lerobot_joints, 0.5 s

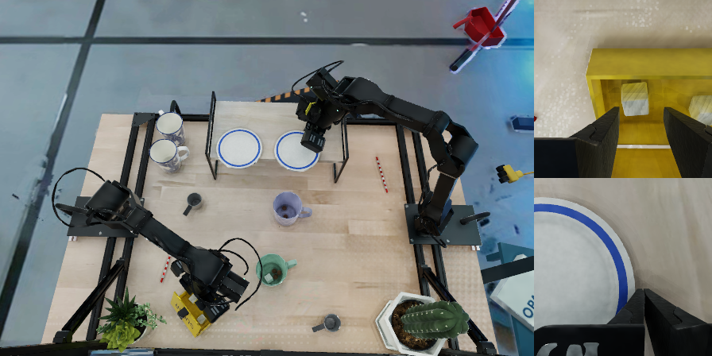R joints -37 106 92 -51 -8 -19, 249 -94 166, 14 40 -91, 96 -29 2, 0. L joints -29 114 75 -59 24 -70, -223 216 40, -30 32 -90, -74 -67 1, 29. Camera -289 16 1026, 40 1 -92, 2 -100 0
{"right_j1.pos": -37.2, "right_j2.pos": 106.0, "right_j3.pos": 91.7, "right_j4.pos": -51.3, "right_j5.pos": -8.3, "right_j6.pos": -18.8, "right_grip.pos": 0, "left_j1.pos": -28.9, "left_j2.pos": 113.7, "left_j3.pos": 74.6, "left_j4.pos": -58.6, "left_j5.pos": 24.4, "left_j6.pos": -70.1, "left_grip.pos": 37}

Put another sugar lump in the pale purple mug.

{"right_j1.pos": -37.2, "right_j2.pos": 106.0, "right_j3.pos": 91.7, "right_j4.pos": -51.3, "right_j5.pos": -8.3, "right_j6.pos": -18.8, "right_grip.pos": 0, "left_j1.pos": -30.1, "left_j2.pos": 114.9, "left_j3.pos": 72.0, "left_j4.pos": -54.1, "left_j5.pos": 24.1, "left_j6.pos": -71.4, "left_grip.pos": 7}
